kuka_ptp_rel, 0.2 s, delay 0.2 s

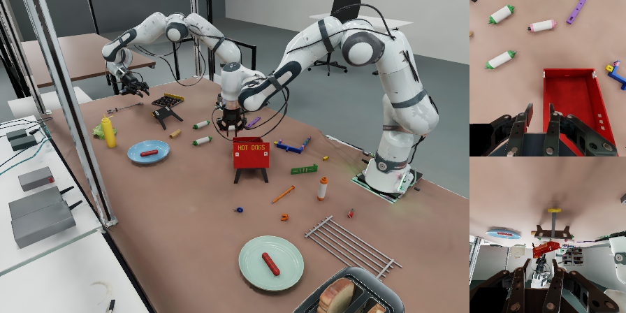R joints -30 49 -16 -79 46 65 24, 485 -717 153, -18 92 -35, -98 -21 -4, 40. L joints -37 30 -17 -101 -9 134 81, 371 -42 136, -16 -21 -96, -81 59 0, 30. Camera 1126 908 806, -53 -65 -55, -78 63 0

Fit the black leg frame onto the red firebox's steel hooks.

R: PTP_REL {A1 0.07, A2 0.78, A3 0.11, A4 -0.29, A5 -0.20, A6 0.98, A7 -0.42}
R: GRIP(39.7)
L: GRIP(30.1)
